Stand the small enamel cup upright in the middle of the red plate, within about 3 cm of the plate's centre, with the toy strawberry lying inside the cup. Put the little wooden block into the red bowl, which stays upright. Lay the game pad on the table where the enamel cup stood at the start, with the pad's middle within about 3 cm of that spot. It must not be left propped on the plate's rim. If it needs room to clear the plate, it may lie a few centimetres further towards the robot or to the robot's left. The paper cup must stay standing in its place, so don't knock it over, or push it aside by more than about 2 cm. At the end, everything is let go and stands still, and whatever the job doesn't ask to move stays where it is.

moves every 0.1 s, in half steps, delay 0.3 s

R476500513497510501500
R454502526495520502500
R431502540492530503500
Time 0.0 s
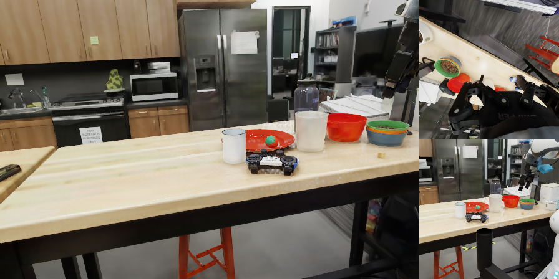C516 R608532416483596523424502435088e661484290

R413500553490536502500
R408498559490540502500
R407496566489540504500
R409496567489542504500
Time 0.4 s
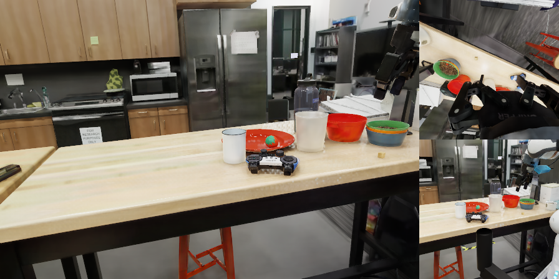C516 R603533418485596522418500442088e658481293

R411496567489542504500
R413496568489544504473
R414496571490546502474
R415496572490546502476
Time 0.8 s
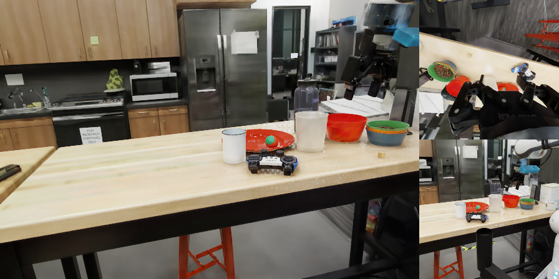C516 R590534424488597520409497459088e650473303

R413496573492548503487
R413496573491548505500
R413496573491548505500
R414498574492548503500
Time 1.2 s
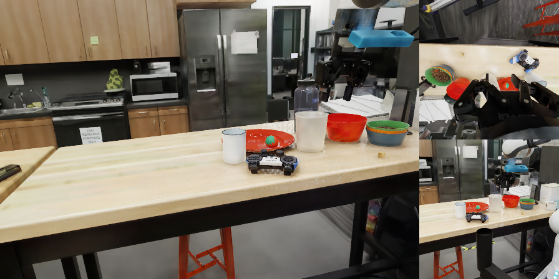C516 R579534432493598517402496479063e641467315

R417498573490548502500
R419502574490550502500
R426504573489550499500
R433512576490550497500
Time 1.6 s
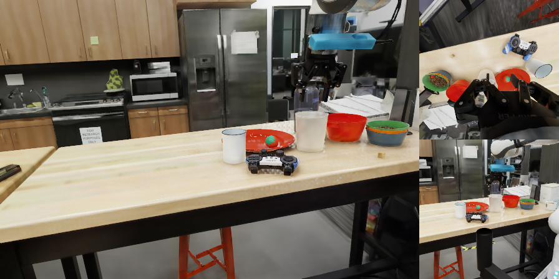C516 R567535441495599516400495502061e632464327

R439518577491550496500
R448526582492552494500
R456534581492554494500
R465542581492554494500
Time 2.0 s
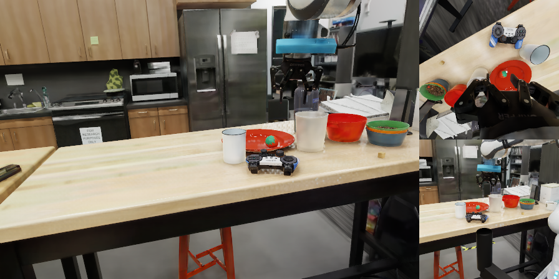C516 R556537450497599513404493526061e624464340

R472546580493552492500
R481532560495538493500
R488530552496532494500
R492526543496530494500
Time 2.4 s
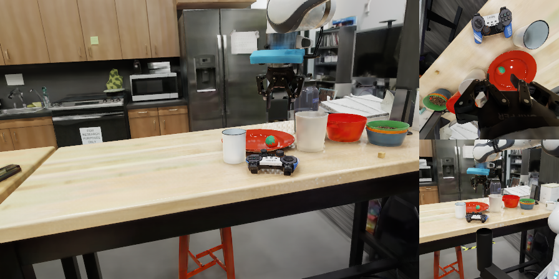C516 R549543460501599510413496550061e618467354

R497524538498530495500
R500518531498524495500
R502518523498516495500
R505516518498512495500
